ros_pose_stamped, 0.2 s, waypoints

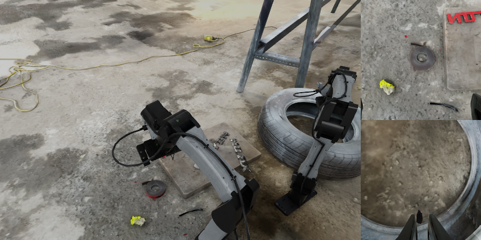R 173 -553 222, 16 -30 -94, -55 -82 17, 13. L 277 268 309, 50 0 -86, -2 -100 -1, 98. Camera -250 505 916, 66 -41 -63, -53 -85 0
right_pose: {position: {x: 0.1729, y: -0.5533, z: 0.2218}, orientation: {x: 0.947, y: -0.272, z: 0.122, w: 0.123}}
right_gripper: {position: 0.0130}
left_pose: {position: {x: 0.2770, y: 0.2684, z: 0.3092}, orientation: {x: -0.965, y: 0.009, z: -0.262, w: 0.001}}
left_gripper: {position: 0.0982}

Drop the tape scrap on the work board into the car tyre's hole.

right_pose: {position: {x: 0.1729, y: -0.5631, z: 0.2125}, orientation: {x: 0.947, y: -0.275, z: 0.117, w: 0.119}}
right_gripper: {position: 0.0240}
